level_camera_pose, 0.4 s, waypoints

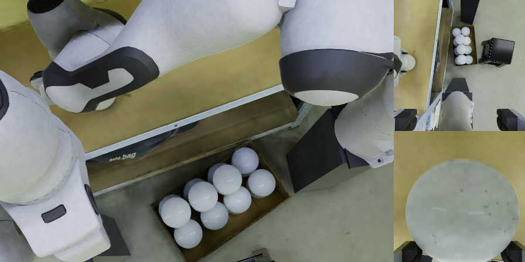R -227 824 347, 5 98 -17, 90 2 43, 77. L -158 503 89, -2 100 2, 47 2 -88, 78. Camera 1409, 0 95 30, 100 0 0
R443706337505598483590502543077 L460626272498600502547502412078

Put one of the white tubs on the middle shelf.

R443706337505599484590502543060
